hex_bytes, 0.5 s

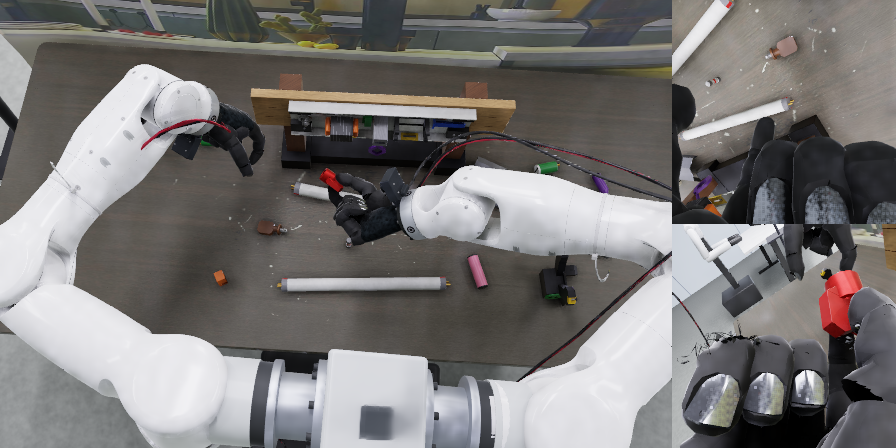R 15 964 425, -48 17 86, 66 -57 49, 7, tips 15 -150 195, 11 -157 188, 2 -128 109, 15 -127 98, 24 -125 89. L -154 1008 474, 36 65 -67, 9 69 72, 48, tips -26 128 197, -16 185 192, -18 123 105, -6 123 92, 0 126 80. Camera 1253, 1 94 34, 100 -1 0

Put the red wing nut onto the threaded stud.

7B67AB91867C5AE8DAFFF800800800800800800800800800800800800800800800B6E92580787177F936715800800800800800800800800800800800800800800800
